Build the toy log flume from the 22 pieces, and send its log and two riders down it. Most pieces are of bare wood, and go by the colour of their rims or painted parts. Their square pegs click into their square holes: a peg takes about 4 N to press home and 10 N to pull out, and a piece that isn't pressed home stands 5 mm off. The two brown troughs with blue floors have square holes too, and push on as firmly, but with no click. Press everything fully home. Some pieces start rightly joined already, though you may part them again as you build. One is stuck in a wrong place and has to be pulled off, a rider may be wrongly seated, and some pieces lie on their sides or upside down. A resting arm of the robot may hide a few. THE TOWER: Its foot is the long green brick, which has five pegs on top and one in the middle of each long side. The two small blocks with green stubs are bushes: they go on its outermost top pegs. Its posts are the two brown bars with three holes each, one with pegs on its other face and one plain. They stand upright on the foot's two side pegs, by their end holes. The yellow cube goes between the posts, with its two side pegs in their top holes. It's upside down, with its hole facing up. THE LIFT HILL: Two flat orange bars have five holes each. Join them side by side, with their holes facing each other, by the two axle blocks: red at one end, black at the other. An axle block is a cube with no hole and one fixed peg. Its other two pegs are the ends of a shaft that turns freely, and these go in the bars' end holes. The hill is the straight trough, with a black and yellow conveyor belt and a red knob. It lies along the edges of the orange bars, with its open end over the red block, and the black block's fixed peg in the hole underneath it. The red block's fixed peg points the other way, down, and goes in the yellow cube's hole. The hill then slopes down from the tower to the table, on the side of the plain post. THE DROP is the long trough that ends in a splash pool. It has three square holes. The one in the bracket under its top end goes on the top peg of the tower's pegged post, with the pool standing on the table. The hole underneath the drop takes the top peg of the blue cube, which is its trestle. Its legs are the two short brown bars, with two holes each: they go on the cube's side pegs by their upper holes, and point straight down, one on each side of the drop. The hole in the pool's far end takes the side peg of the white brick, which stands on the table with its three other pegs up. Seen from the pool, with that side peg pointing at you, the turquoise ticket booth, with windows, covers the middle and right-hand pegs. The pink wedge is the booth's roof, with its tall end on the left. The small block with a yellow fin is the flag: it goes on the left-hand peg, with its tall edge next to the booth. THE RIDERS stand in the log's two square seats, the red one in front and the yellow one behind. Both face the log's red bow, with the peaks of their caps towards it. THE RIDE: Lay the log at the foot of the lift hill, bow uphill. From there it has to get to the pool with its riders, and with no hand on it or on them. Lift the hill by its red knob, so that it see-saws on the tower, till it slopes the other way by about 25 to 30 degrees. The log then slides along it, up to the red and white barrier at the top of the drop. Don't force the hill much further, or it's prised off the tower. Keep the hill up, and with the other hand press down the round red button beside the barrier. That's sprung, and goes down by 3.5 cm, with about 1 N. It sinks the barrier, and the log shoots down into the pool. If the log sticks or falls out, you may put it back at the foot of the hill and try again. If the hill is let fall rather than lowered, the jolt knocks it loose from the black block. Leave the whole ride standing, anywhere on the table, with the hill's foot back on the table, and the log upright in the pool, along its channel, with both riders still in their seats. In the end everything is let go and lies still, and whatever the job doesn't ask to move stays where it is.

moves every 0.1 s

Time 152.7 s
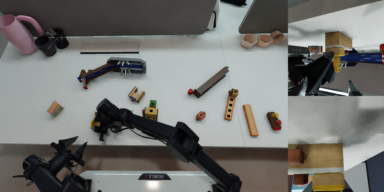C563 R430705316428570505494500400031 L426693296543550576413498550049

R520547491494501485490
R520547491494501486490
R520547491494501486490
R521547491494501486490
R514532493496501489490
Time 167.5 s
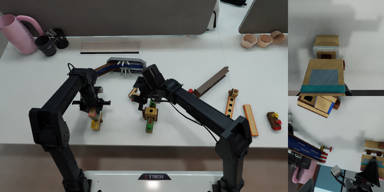C563 R479677347440572533478525406040 L433699329497597475600501493031

hold
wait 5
L499501498499500501490
L498501495
L498501496
L499500498
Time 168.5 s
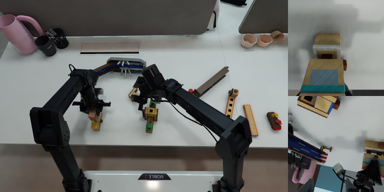C563 R479677347440572533478525406040 L432700328496596473600502493031

hold
hold
hold
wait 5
L500501500
L500502500
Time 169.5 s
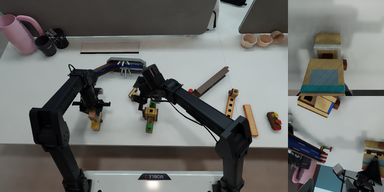C563 R479677347439572533478525406040 L432699328496596474600502493031

L500503500
L500504500
L500505500
L500505501
L500505501
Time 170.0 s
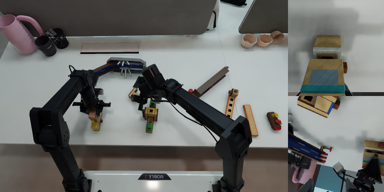C563 R479677347439572533478525406040 L432701328496597474600502493031

L500506500
L500506499
L500505500
L500503500
L500503500
L500503500
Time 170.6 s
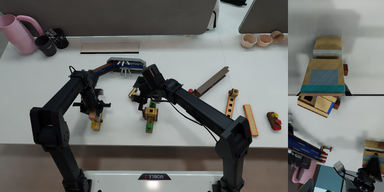C563 R479677347439572533478525406040 L432702328496597474600502493031

L501503500
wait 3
L500505500
L500508501
L500510501
L500512500
L500513500499500500490
